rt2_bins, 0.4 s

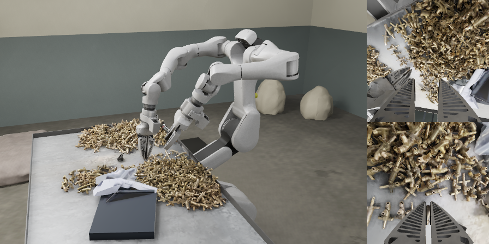R 582 101 32, 15 9 -98, 97 16 17, 9. L 517 268 168, 41 -38 -83, 32 91 -25, 56. Camera 963 1684 804, -32 -88 -34, -94 35 0

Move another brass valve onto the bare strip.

0 127 128 126 128 129 127 205 128 128 128 128 128 128 135
